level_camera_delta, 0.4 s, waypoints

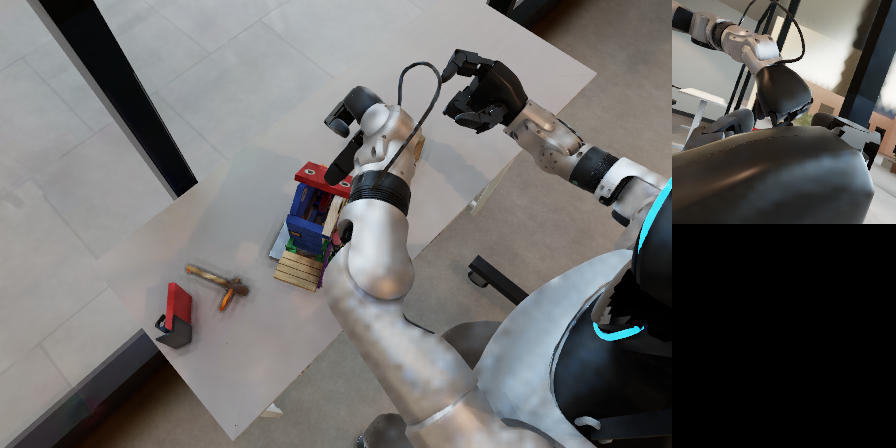R 168 493 422, -79 -37 -49, -37 -35 86, 51, tips -22 56 131, -25 115 125, -51 43 53. L 12 536 335, -53 81 -26, 32 47 82, 70, tips 22 36 128, 21 113 127, 47 33 51. Camera 719, 0 91 41, 100 0 0

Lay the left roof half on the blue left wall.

R472503473581469476474t501514498i503490498 L483461519544458434483t499507500i499497500
